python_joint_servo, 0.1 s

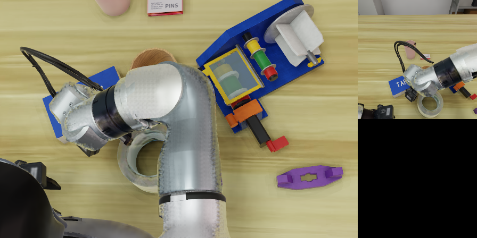R joints -97 -11 104 -5 10 52 64, 250 3 89, 21 -20 -96, -65 -76 2, 17. L joints -47 97 -88 -43 -48 17 -25, 114 119 85, -5 -57 -82, 96 20 -20, 39. Camera 1 -204 877, 30 15 -94, 6 -99 -14
right.servo_j([-1.699, -0.192, 1.809, -0.090, 0.167, 0.914, 1.119])
right.gripper.move(0.017)
left.servo_j([-0.829, 1.701, -1.534, -0.747, -0.840, 0.305, -0.438])
left.gripper.move(0.039)

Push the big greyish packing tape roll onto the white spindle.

right.servo_j([-1.687, -0.184, 1.784, -0.144, 0.185, 1.003, 1.103])
left.gripper.move(0.040)
